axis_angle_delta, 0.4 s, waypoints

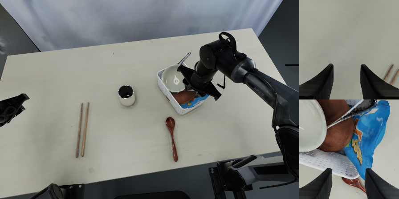R 288 -205 169, 9 2 -100, -77 -64 -8, 37. L 288 410 184, 48 10 -87, 49 -86 17, 30. Camera -8 -2 718, 46 -6 -89, -14 -99 0

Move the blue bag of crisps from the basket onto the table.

right position: -1.0 -3.0 -2.3; rotation: -0.37 0.09 -0.93 18.8; gripper: 3.5
left position: 0.0 0.0 0.0; gripper: 3.0
